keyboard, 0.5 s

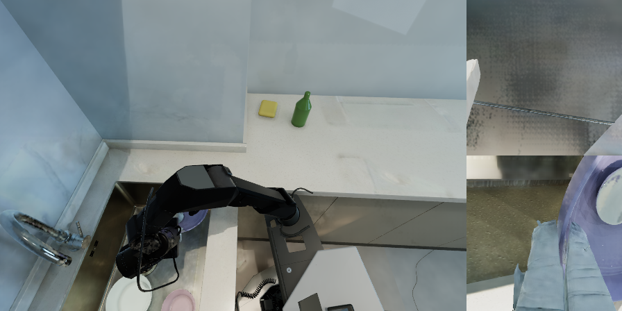R -175 712 220, -1 91 41, -7 -41 91, 5. L 99 618 -379, -93 35 -13, -12 3 99, 101. Camera 964, 0 80 60, 100 0 0

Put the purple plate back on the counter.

R> d18 r8 w51 e3 x5
